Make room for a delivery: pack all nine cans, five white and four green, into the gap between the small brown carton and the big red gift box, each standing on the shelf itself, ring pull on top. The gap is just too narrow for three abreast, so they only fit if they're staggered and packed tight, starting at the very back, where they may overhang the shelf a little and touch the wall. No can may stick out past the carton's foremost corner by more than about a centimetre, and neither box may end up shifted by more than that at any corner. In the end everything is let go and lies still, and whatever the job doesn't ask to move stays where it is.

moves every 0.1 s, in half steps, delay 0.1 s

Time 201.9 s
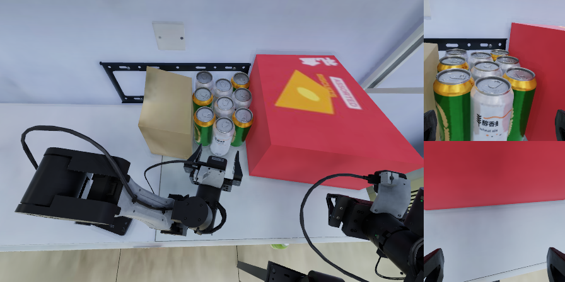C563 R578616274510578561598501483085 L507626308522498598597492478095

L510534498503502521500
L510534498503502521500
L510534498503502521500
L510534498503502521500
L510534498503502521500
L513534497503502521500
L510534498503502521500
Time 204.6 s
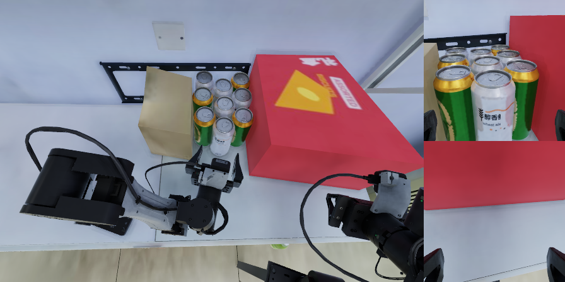C563 R578616274510578561598501483085 L508629308522499598598501478095

L505506498
L503502499
L503502499
L503502499
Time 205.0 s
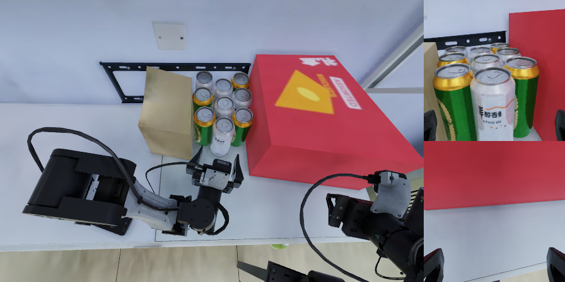C563 R578616274510578561598501483085 L508630308522499598598502478095

done
